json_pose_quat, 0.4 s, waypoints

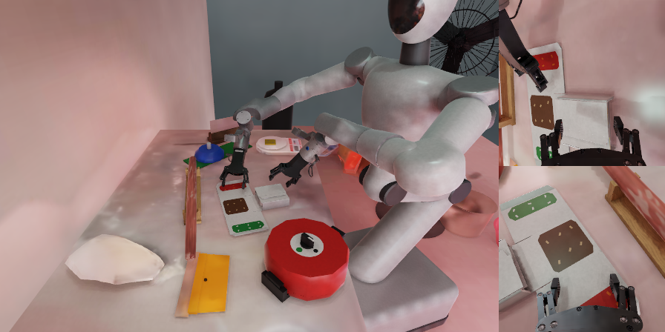R 551 -140 39, 39 66 -64, 86 -50 0, 69. L 397 -61 73, 48 -34 -81, -85 4 -52, 70. Camera 762 745 646, -25 -82 -51, -95 30 -1
{"right": {"position": [0.551, -0.140, 0.039], "rotation": [0.213, -0.785, -0.450, -0.367], "gripper": 0.069}, "left": {"position": [0.397, -0.061, 0.073], "rotation": [0.074, -0.623, 0.719, -0.300], "gripper": 0.070}}

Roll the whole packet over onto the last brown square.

{"right": {"position": [0.545, -0.141, 0.010], "rotation": [0.212, -0.787, -0.450, -0.366], "gripper": 0.070}, "left": {"position": [0.404, -0.064, 0.037], "rotation": [0.071, -0.625, 0.719, -0.295]}}
